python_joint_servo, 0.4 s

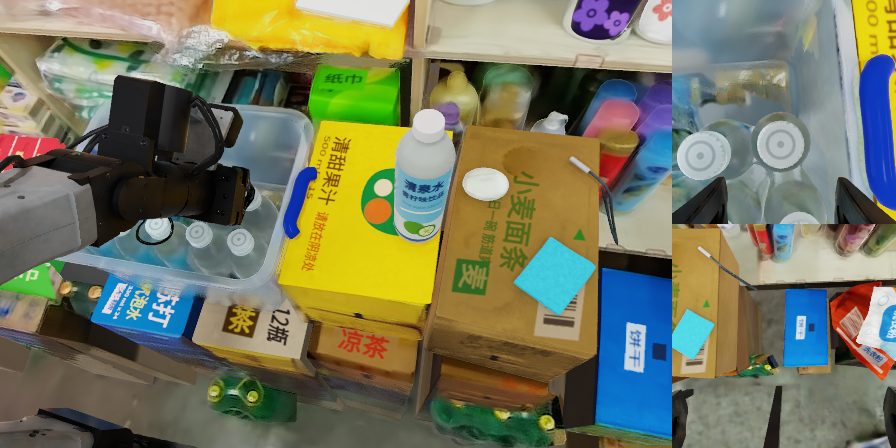R joints -13 76 98 -85 -5 -11, 267 -357 321, 47 -1 -88, -2 -100 1, 98. L joints -5 83 44 -19 0 0, 341 279 77, 52 -6 -85, -8 -100 1, 54. Camera 63 30 590, 43 17 -89, 19 -98 -10
right.servo_j([-0.222, 1.321, 1.713, -1.480, -0.090, -0.189])
right.gripper.move(0.098)
left.servo_j([-0.091, 1.452, 0.761, -0.327, 0.007, -0.008])
left.gripper.move(0.054)

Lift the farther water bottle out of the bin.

left.servo_j([-0.086, 1.602, 0.732, -0.147, 0.011, -0.004])
